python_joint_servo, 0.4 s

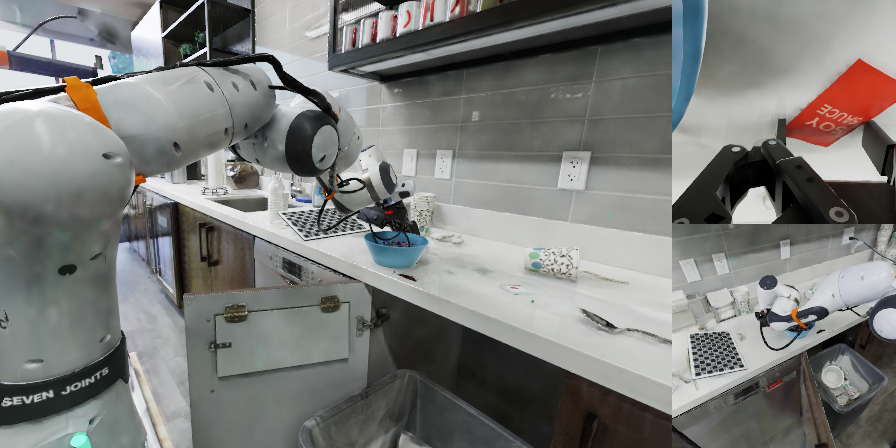R joints 12 67 8 -49 -38 141 54, 878 207 11, 51 -15 -85, 28 96 0, 60. Camera 14 -430 290, 63 74 -21, 77 -64 3
arm.servo_j([0.210, 1.176, 0.144, -0.857, -0.670, 2.460, 0.937])
arm.gripper.move(0.060)

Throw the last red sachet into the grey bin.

arm.servo_j([0.153, 1.150, 0.218, -0.892, -0.619, 2.423, 0.796])
arm.gripper.move(0.059)
